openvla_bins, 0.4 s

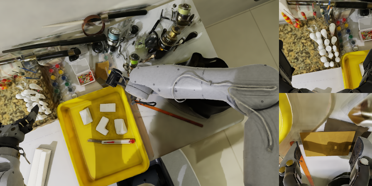R -7 -24 905, -7 5 100, 41 -91 8, 88. L -389 53 671, -19 -73 65, 97 -22 4, 121. Camera 907, 1 -10 -99

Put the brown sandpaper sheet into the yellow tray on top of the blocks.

128 127 128 128 127 128 159 128 128 128 128 128 128 255
